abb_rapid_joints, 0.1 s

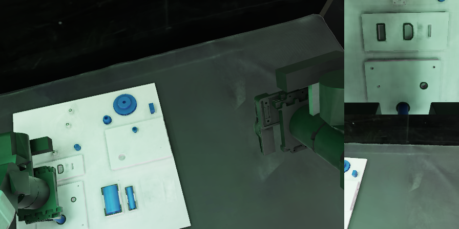R joints 1 72 71 -40 0 0, 340 -244 236, 76 1 -65, 2 -100 0, 73. L joints -5 111 84 -54 0 0, 349 218 57, 13 -2 -99, -9 -100 0, 13. Camera 182 -7 757, 41 -11 -91, -31 -95 -2
T_ROB_R: MoveAbsJ [0.8,72.0,71.4,-40.1,0.0,0.2], vmax, fine, tool0;
T_ROB_R: g_MoveTo 73.4;
T_ROB_L: MoveAbsJ [-5.1,111.4,83.5,-54.4,0.1,0.2], vmax, fine, tool0;
T_ROB_L: g_MoveTo 12.8;

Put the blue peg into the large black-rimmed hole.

T_ROB_L: MoveAbsJ [-5.2,109.7,81.2,-52.0,-0.2,-0.2], vmax, fine, tool0;
T_ROB_L: g_MoveTo 0.0;
